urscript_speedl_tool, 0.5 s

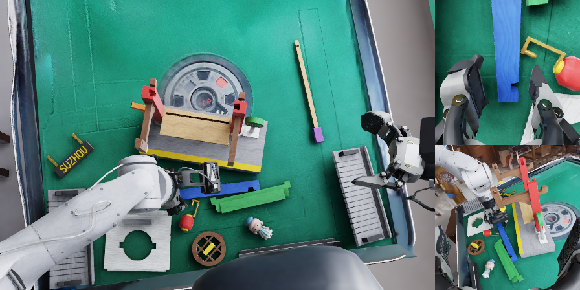R 239 816 140, -97 4 24, 24 26 94, 120. L -84 1133 81, 26 96 1, 12 -3 -99, 46. Camera 1147, 0 98 17, 100 0 0

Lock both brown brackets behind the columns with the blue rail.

speedl(in_tool([0.000, 0.000, 0.000, 0.00, 0.00, 0.00]), a=5) # right
rq_move(9) # right
speedl(in_tool([0.002, -0.002, -0.003, 0.02, 0.00, 0.00]), a=5) # left
rq_move(255) # left
